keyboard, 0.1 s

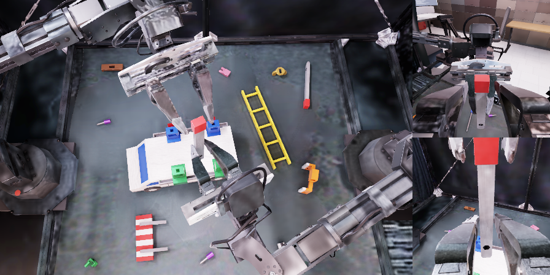R -5 491 155, -46 7 89, 89 4 45, 16. L -10 416 173, 44 20 -87, -89 -5 -46, 37. Camera 822, 1 94 34, 100 -1 0

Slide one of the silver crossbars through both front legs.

R> x16 L> f1
